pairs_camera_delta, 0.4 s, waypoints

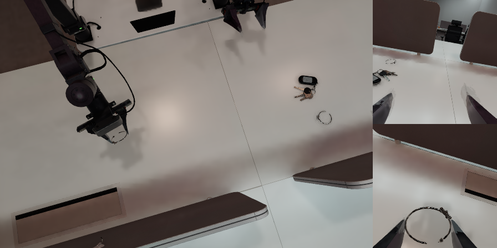R -214 34 683, 37 80 47, -84 51 -20, 53. L 224 -332 746, 30 94 -18, -94 25 -23, 88. Camera 829, 0 -19 -98

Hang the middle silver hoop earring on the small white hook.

R: position x=-25 y=+150 z=-65 rotation rx=-22.2 ry=+16.3 rz=+7.2 grip=-6
